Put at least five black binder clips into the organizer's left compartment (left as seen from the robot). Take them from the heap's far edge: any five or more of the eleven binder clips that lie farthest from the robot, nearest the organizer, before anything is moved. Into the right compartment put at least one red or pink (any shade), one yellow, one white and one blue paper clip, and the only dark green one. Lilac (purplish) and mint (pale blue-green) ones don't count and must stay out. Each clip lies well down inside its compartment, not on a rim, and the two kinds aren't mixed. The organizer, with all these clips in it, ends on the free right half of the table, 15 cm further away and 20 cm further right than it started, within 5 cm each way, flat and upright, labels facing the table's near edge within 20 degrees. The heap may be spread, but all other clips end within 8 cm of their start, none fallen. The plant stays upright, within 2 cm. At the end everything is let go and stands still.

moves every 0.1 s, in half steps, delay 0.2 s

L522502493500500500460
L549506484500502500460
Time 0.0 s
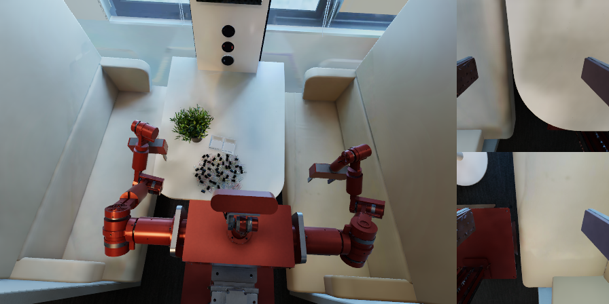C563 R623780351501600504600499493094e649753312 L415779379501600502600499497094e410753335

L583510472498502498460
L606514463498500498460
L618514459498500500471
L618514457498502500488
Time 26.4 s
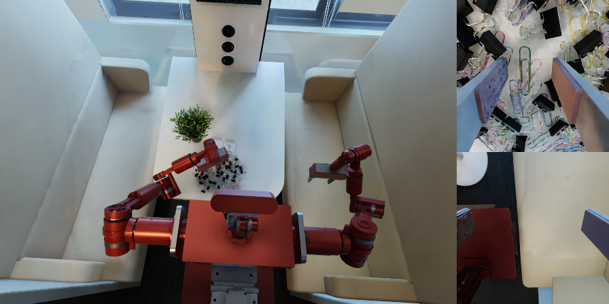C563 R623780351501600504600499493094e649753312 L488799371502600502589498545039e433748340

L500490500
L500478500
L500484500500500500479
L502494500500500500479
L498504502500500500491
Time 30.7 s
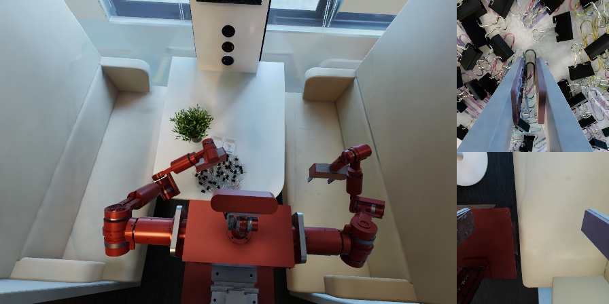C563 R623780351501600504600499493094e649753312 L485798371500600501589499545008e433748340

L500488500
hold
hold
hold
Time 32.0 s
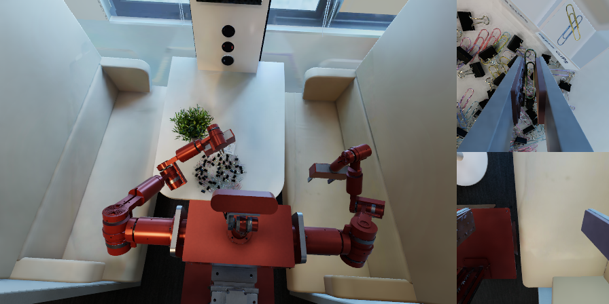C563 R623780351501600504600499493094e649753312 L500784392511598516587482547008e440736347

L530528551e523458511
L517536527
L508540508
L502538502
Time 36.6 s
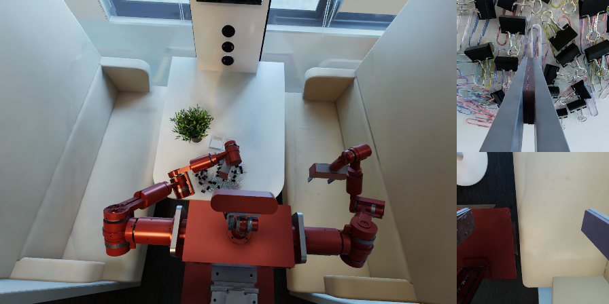C563 R623780351501600504600499493094e649753312 L509797368500600501534499594000e452740340

L500504500
hold
L500502500
L500504500
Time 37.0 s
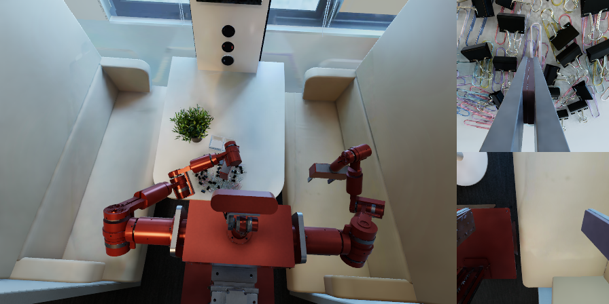C563 R623780351501600504600499493094e649753312 L510798368500600501534499594000e452740340

L500502500500500500526
L500500500500500500526
L500500500500500500515
hold
hold
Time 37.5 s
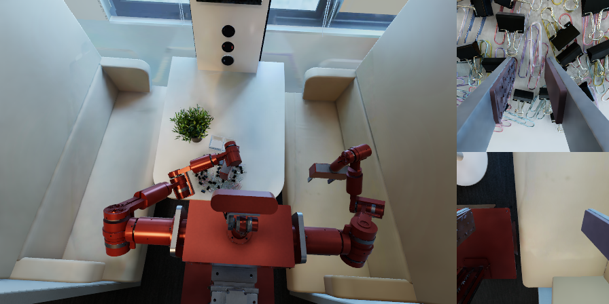C563 R623780351501600504600499493094e649753312 L510798368500600501534499594026e452740339

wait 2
L502500502
L502500504
L502500506
L502500506
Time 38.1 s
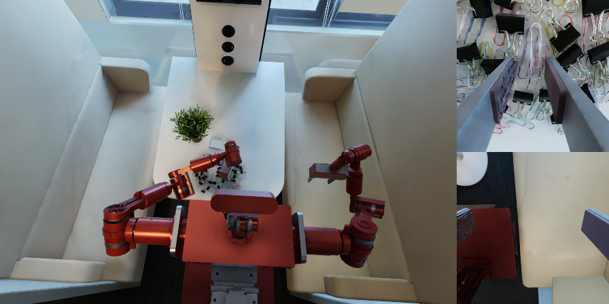C563 R623780351501600504600499493094e649753312 L510799368500600501534499594026e452740339

L502500506
L502500502500500500492
L500502500500500500492
hold
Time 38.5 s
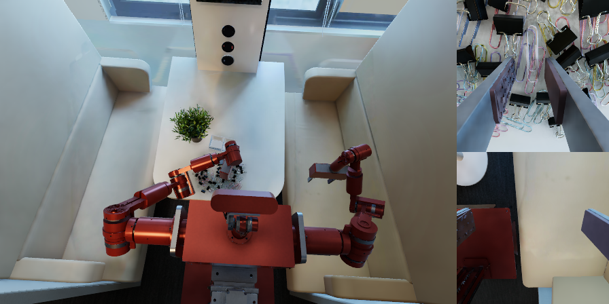C563 R623780351501600504600499493094e649753312 L509799369500600501534499594024e452740340

L500504500
L500506500
L500506500
L500506500
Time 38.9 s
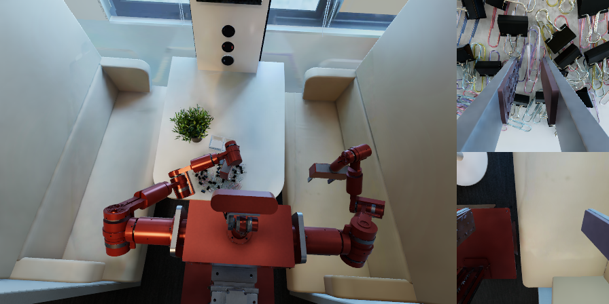C563 R623780351501600504600499493094e649753312 L510800369500600501534499594019e452740340

L500500500
L500500500
hold
hold
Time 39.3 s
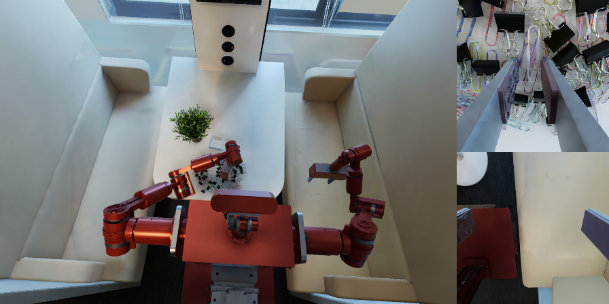C563 R623780351501600504600499493094e649753312 L510800369500600502534498594019e452740340

L500500500500500500481
L500500500500500500481
L500502500500500500492
L500502500500500500492
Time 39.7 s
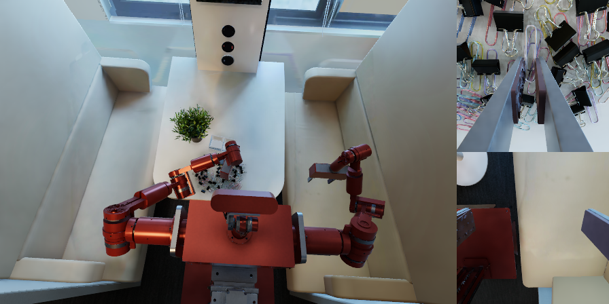C563 R623780351501600504600499493094e649753312 L510800369500600502534498594008e452740340

L500500500500500500492
L500494500
L500490500
L500482500
L500474500
L500474500
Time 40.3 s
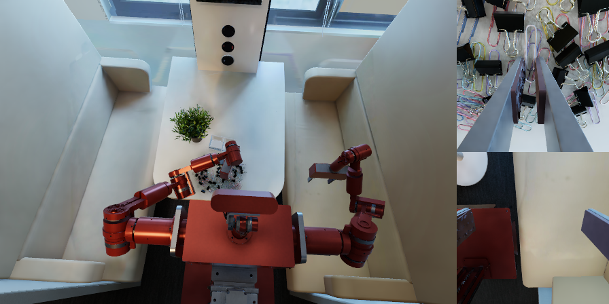C563 R623780351501600504600499493094e649753312 L510800369500600501534499594008e452740340

L500478500
L500488500
L500496500
hold
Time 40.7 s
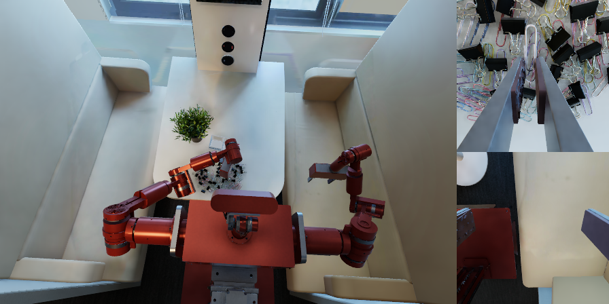C563 R623780351501600504600499493094e649753312 L509795369499600501534499594008e452738341

hold
L503486520504498498492
L504472540508496496492
L505462576515490487492
L509460604523486481492
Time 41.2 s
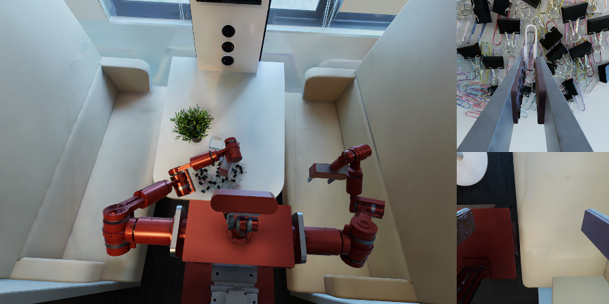C563 R623780351501600504600499493094e649753312 L510792372501600503533497594008e452736342

L507476614525486481492
L509490614523486483492
L506502592514490489492
L505508572506496496492
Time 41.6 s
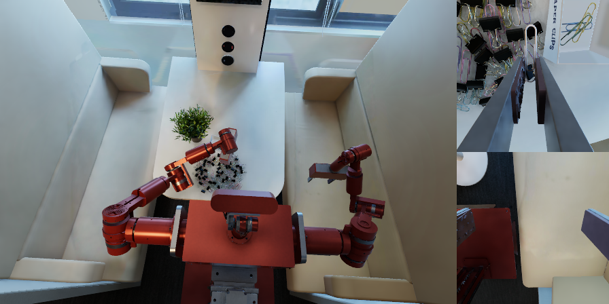C563 R623780351501600504600499493094e649753312 L513786392513597519523478595008e449733345

L504520550
L504530534
L501534516e500490504
L500532504e496500502
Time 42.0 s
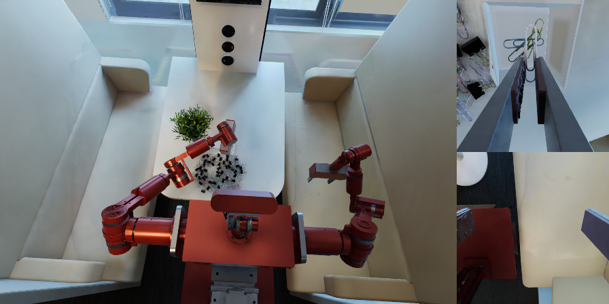C563 R623780351501600504600499493094e649753312 L513789407515596524519473594008e449728347

L500524500
L500516500
L500508500500500500514
L500504500500502500509
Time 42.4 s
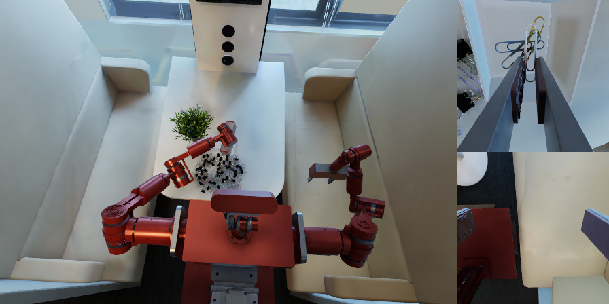C563 R623780351501600504600499493094e649753312 L514794408516596524519473594008e449728348

hold
hold
hold
hold
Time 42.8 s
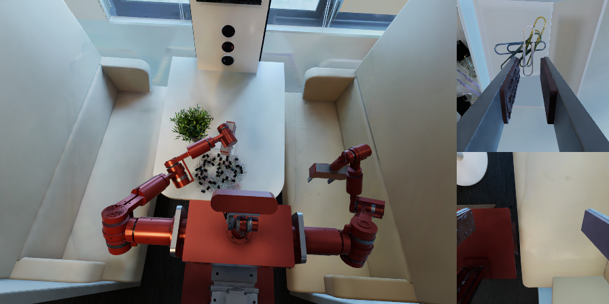C563 R623780351501600504600499493094e649753312 L514795408516596524519473594018e449728347

hold
L500474500
L500448500
L481440487492498504507
L463442474486494509507
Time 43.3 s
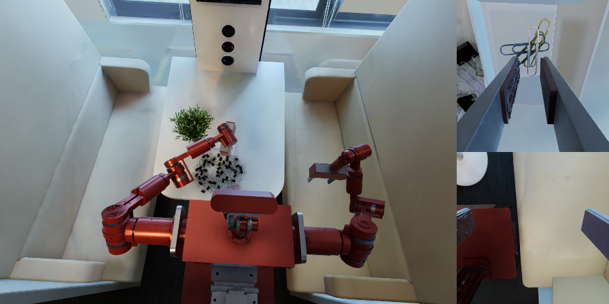C563 R623780351501600504600499493094e649753312 L513795407515596523520474595018e449728348

L432472453481492513500
L405500436473492517500
L424536449475494517500
L455558470483494513500
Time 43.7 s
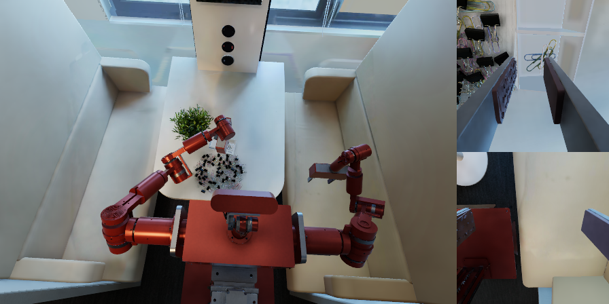C563 R623780351501600504600499493094e649753312 L506783402509598516518482597024e447724350

L479554487490496506500
L496542496e496506500
L500524500e494502502
L498512500
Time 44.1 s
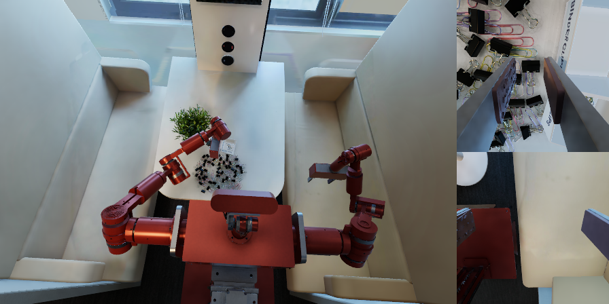C563 R623780351501600504600499493094e649753312 L493794395499600502514498599024e444727350

L498506500
hold
hold
hold
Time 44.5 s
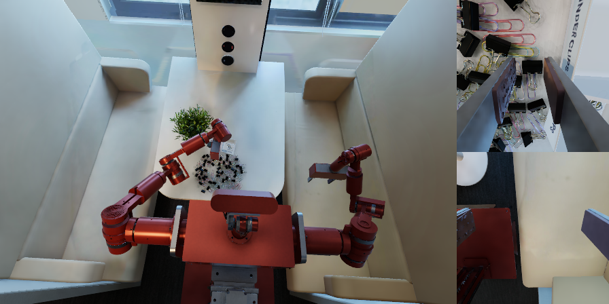C563 R623780351501600504600499493094e649753312 L494796394499600502515499599024e444727350

L500502502
L498504506
L498508504
L500512502
L500508500
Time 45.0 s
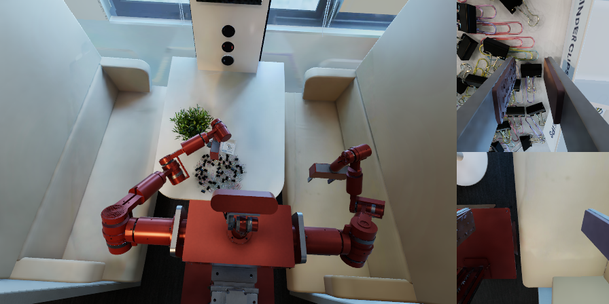C563 R623780351501600504600499493094e649753312 L493797395499600501514499599024e444727350

L500506500
L500508500
L500504500500500500476
L500502500500500500476
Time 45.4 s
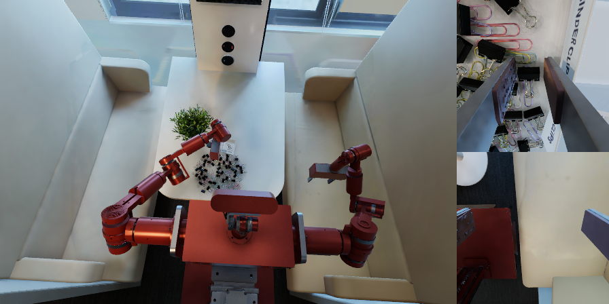C563 R623780351501600504600499493094e649753312 L493799395499600502514499599024e444728350

L500500500500500500484
L500500500500500500484
L500500500500500500484
L500496500
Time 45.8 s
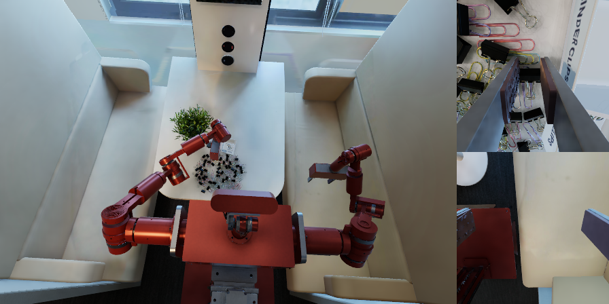C563 R623780351501600504600499493094e649753312 L493799395499600501514499599017e444728350

L500490500
L498486500
L500482500
L500480502
L500480502
L500490500
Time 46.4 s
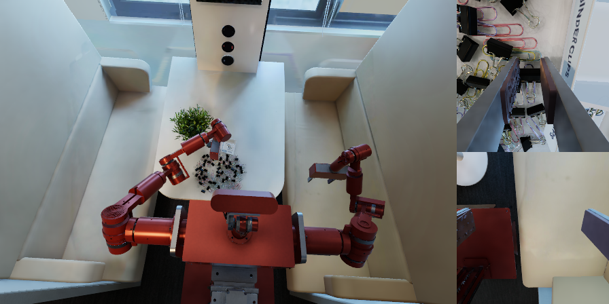C563 R623780351501600504600499493094e649753312 L493797395499600501515499599017e444727350

hold
hold
hold
L500476504504502498490
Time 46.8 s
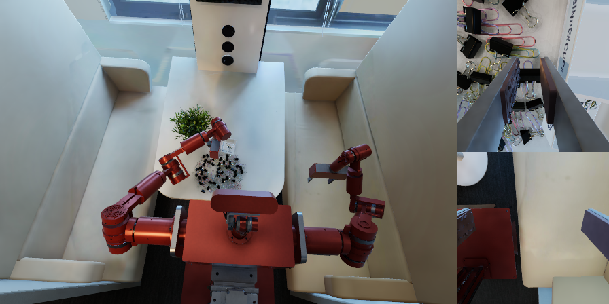C563 R623780351501600504600499493094e649753312 L493795395499600501515499599017e443726351

L498454506508504496490
L490458539514508493490
L479472571518510491490
L477492575514506493490
L479510567508504496490
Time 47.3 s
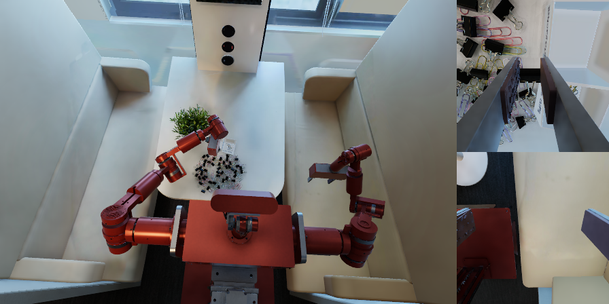C563 R623780351501600504600499493094e649753312 L492787400503600508519491598017e440725352

L488528545
L495540524
L498540508
L500536500
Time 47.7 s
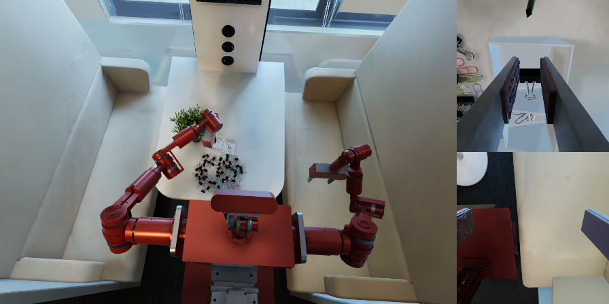C563 R623780351501600504600499493094e649753312 L488789413506599514521485597017e437722354

L500524500
L500516500
L500510500500500500514
L500506500500500502508
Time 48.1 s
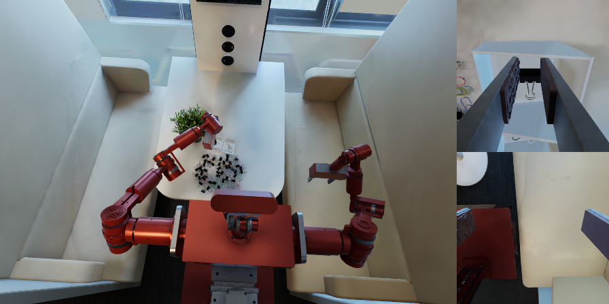C563 R623780351501600504600499493094e649753312 L488796414507599514520485597017e438724353

hold
hold
hold
hold
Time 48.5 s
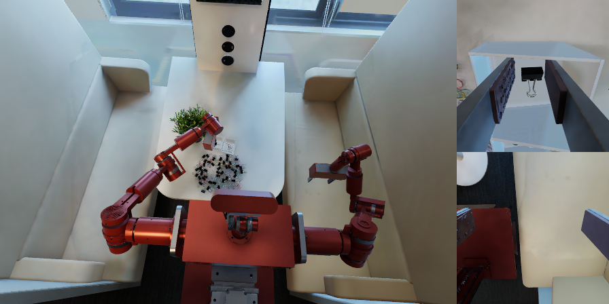C563 R623780351501600504600499493094e649753312 L488798413506599514520485597026e439724353

L500474500
L500446500
L507438482496502500500
L514442459492504502500
L528470421488508507500
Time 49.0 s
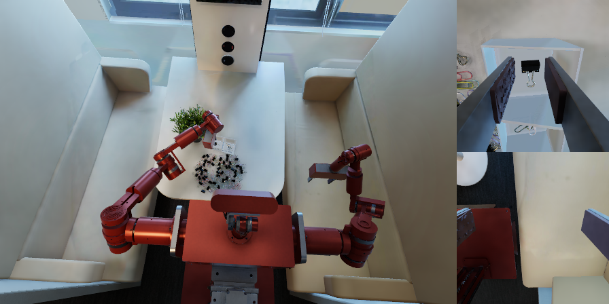C563 R623780351501600504600499493094e649753312 L488791412505599513522486597026e439723353

L539498392486510509500
L534530404488510509500
L523552433490508506500
L512550465494504502500
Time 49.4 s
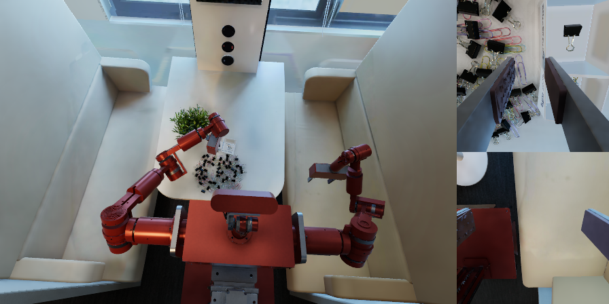C563 R623780351501600504600499493094e649753312 L494786396502600505527495596026e441724352

L504540490
L500524500
L500514500
L500506500
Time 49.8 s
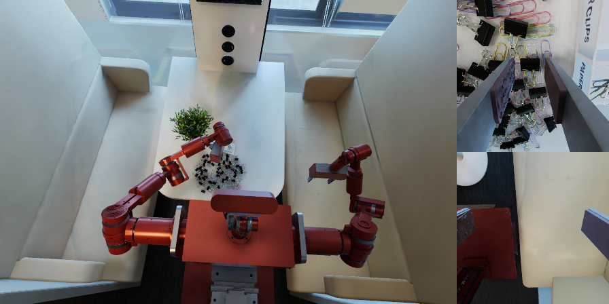C563 R623780351501600504600499493094e649753312 L497795389500600501530499595026e444729349

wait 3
L500502500
L502504500
L500508500
L500512500
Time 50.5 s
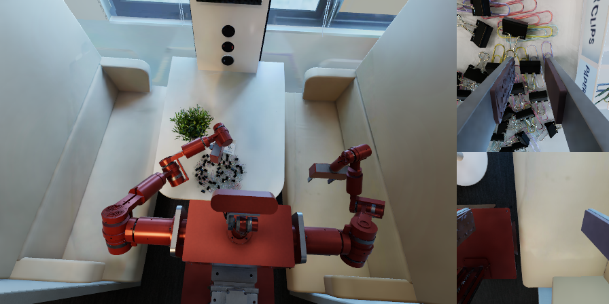C563 R623780351501600504600499493094e649753312 L497796389500600502530498595026e444730349

L500510500
L500508500
L500508500
L500504500500500500474
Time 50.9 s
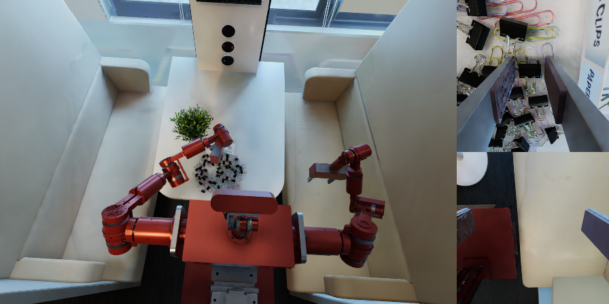C563 R623780351501600504600499493094e649753312 L497798389500600502530499596026e444730349

L500500500500500500474
L500500500500500500483
L500502500500500500483
L500500500500500500483
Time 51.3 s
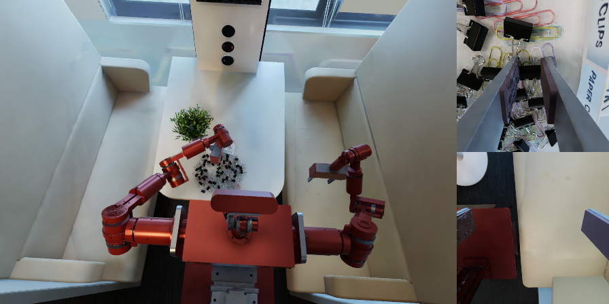C563 R623780351501600504600499493094e649753312 L497799389500600502530498596018e444731349

L500496500
L500490500
L500484500
L500482500
L500482500
L500482500
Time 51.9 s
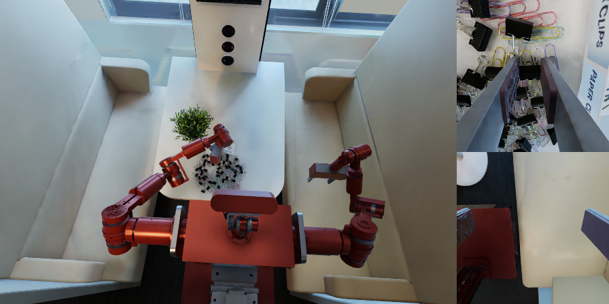C563 R623780351501600504600499493094e649753312 L496798389499600501530499595018e444730349

L500488500
L500496500
hold
hold
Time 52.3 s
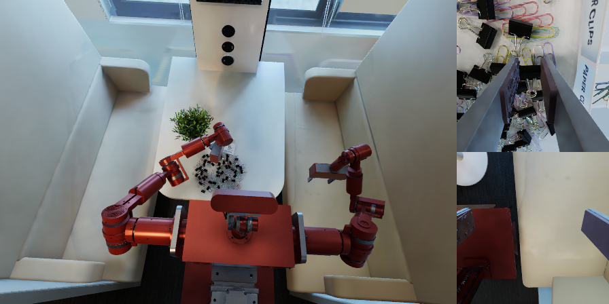C563 R623780351501600504600499493094e649753312 L496795389499600501530499595018e443729350

L500474500502518500490
L500450500506536500490
L497446524510560500490
L490452545512578499490
L487472567514582499490e483478513
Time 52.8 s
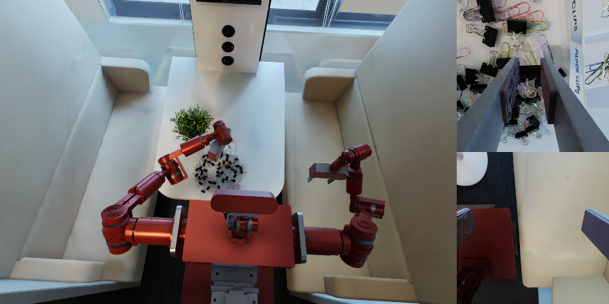C563 R623780351501600504600499493094e649753312 L497788390501600504549496587018e442727351

L482490585516586499490e484484509
L484508577510556500490
L485520567506526500490
L494532540502510500490
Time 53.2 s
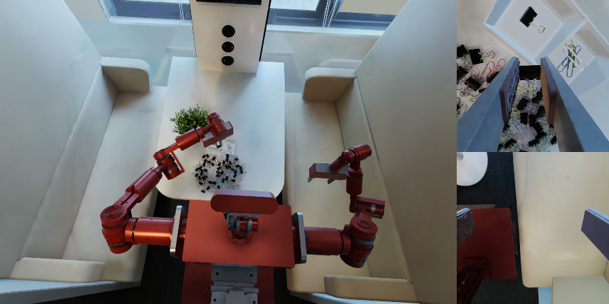C563 R623780351501600504600499493094e649753312 L494784404506599512590489543018e439721354

L499542516
L500540504e510524490
L500536500e508526490
L502524498
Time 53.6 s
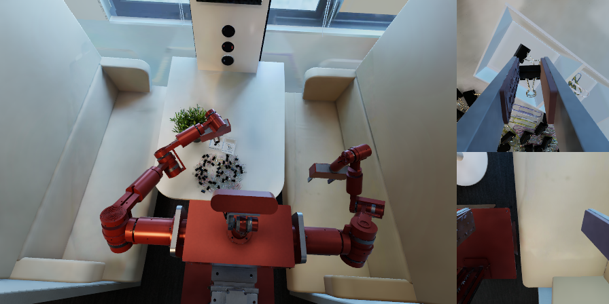C563 R623780351501600504600499493094e649753312 L492790412507599514593489536018e441719354

L500516500
L500510500500500500514
L500506500500500500508
hold
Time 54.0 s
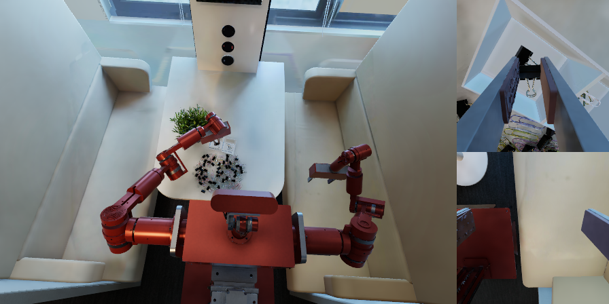C563 R623780351501600504600499493094e649753312 L492795412507599514593489536020e442722353

hold
hold
hold
L500474500
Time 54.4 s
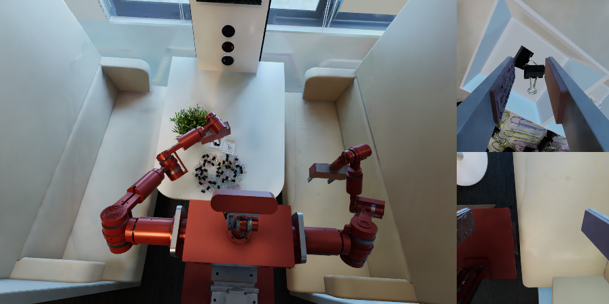C563 R623780351501600504600499493094e649753312 L492796412507599513592489536026e442722353

L500448500
L504430498500506500500
L510424494500512498500
L539460470502520498500
L564498447502524500500
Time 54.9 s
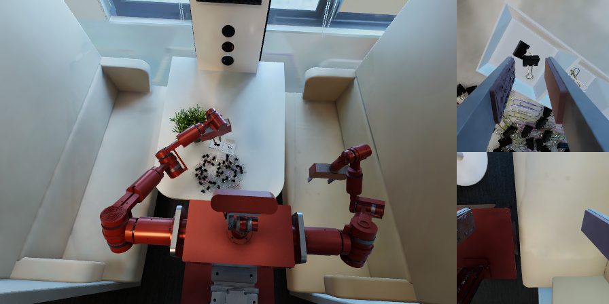C563 R623780351501600504600499493094e649753312 L493785411507599513594489533026e442719354

L581528428500530500500
L589542424500536498500
L581546430498530498500
L569544441498520498500
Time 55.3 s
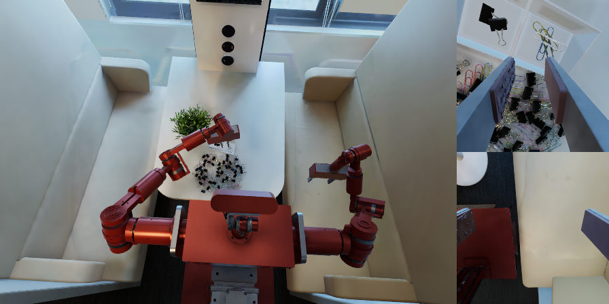C563 R623780351501600504600499493094e649753312 L507785400511599512598488514026e446721352

L544536464500512500500
L521532481
L508520494
L502512498
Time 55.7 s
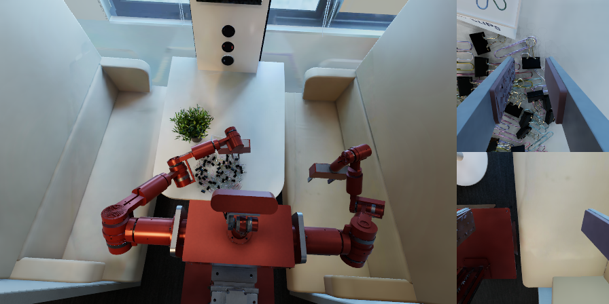C563 R623780351501600504600499493094e649753312 L520793389513599510599487500026e453725347

L500506500
hold
hold
hold
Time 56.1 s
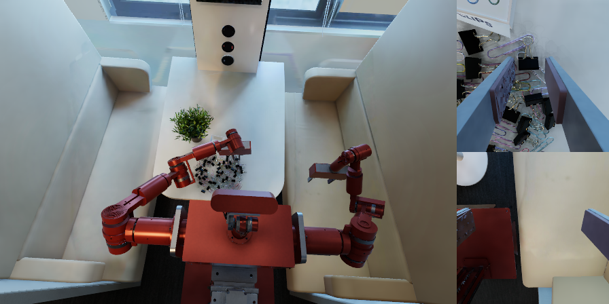C563 R623780351501600504600499493094e649753312 L520795389513599510599487500026e453725347

hold
L500502500
L500504502
L500508502
L500510500
L500510500
L500510500
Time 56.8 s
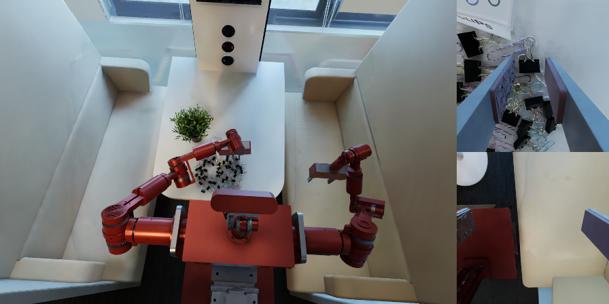C563 R623780351501600504600499493094e649753312 L520796389513599510599487501026e453725347

L500506500500500500474
L500502500500500500474
L500500500500500500483
L500500500500500500483
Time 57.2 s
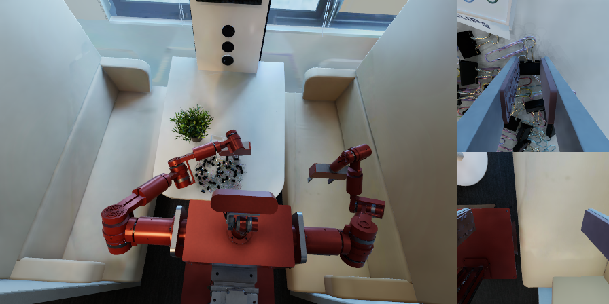C563 R623780351501600504600499493094e649753312 L520798389513599510599487501018e453726347

L500502500500500500483
L500496500
L500490500
L500484500
L500482500
L500482500
L500482500
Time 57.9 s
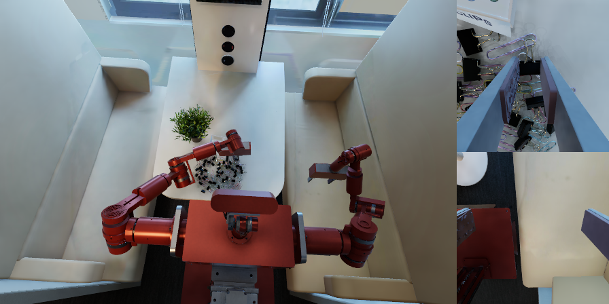C563 R623780351501600504600499493094e649753312 L520797389513599510599487500018e453725347

L500488500
hold
hold
hold
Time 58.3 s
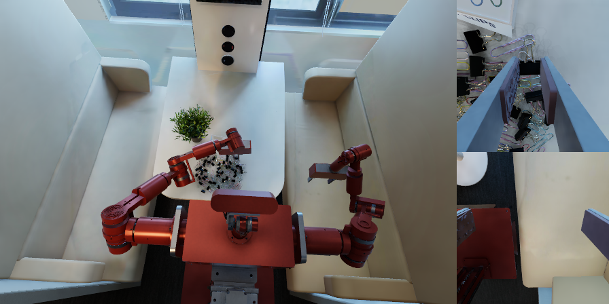C563 R623780351501600504600499493094e649753312 L520794389513599510599487500018e453724348

L488480509
L479462515500504502490
L459438530504510504490
L444420539504514506490e473476519
L420440554504516506490e463484520
